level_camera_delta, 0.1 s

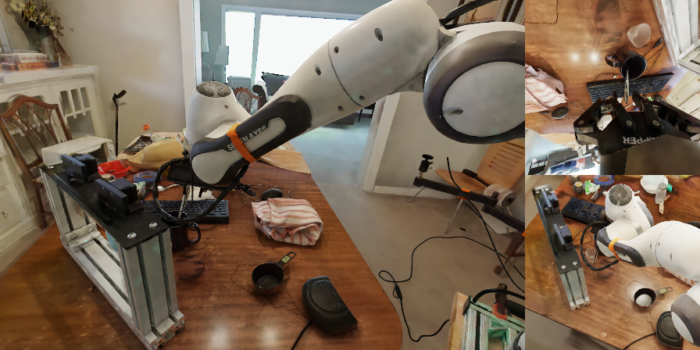R -171 391 662, -23 91 35, -97 -21 -11, 37. Camera 572, 4 44 90, 100 -8 0

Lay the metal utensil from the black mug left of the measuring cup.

R488501510501509500500
